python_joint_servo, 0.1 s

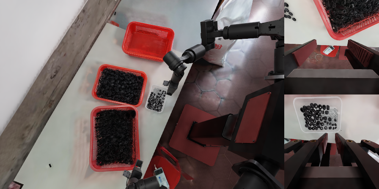R joints -33 85 65 -84 44 118 57, 393 -57 129, -1 0 -100, 11 -99 0, 22. L joints 49 71 -96 -112 -47 141 -50, 389 464 184, 4 -1 -100, 4 -100 2, 86. Camera 424 292 1245, 10 -22 -97, -91 -42 0
right.servo_j([-0.567, 1.475, 1.126, -1.459, 0.770, 2.057, 1.002])
right.gripper.move(0.022)
left.servo_j([0.863, 1.240, -1.677, -1.962, -0.820, 2.464, -0.880])
left.gripper.move(0.086)

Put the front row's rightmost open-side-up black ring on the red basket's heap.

right.servo_j([-0.559, 1.488, 1.115, -1.442, 0.759, 2.051, 0.997])
right.gripper.move(0.024)
left.servo_j([0.871, 1.240, -1.680, -1.968, -0.820, 2.464, -0.878])
